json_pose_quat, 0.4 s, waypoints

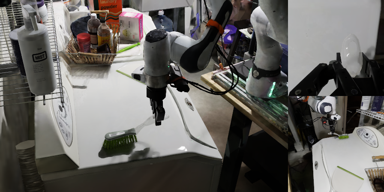R 623 70 95, -2 3 -100, 29 96 2, 39. Camera 1131 873 920, -39 -69 -60, -87 49 0
{"arm": {"position": [0.623, 0.070, 0.095], "rotation": [0.011, -0.148, -0.989, -0.012], "gripper": 0.039}}

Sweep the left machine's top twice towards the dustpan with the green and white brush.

{"arm": {"position": [0.608, 0.004, 0.088], "rotation": [0.034, -0.150, -0.988, -0.006], "gripper": 0.000}}
